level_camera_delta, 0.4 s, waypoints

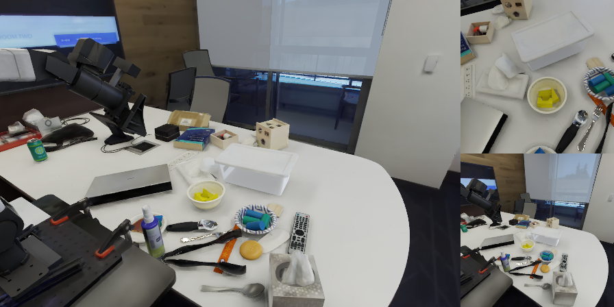R -274 252 648, 51 65 56, 67 11 -73, 73. Camera 648, -1 46 89, 100 3 0

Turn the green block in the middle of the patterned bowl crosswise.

R579576472503563525500
